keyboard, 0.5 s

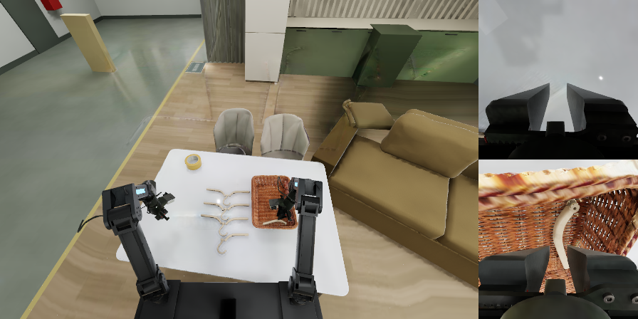R 206 1006 459, -39 88 -27, 4 -27 -96, 21. L -422 933 431, 0 100 -2, -78 1 63, 21. Camera 1052, -1 75 66, 100 1 0

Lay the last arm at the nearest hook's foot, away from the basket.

R> f9 s2 z5
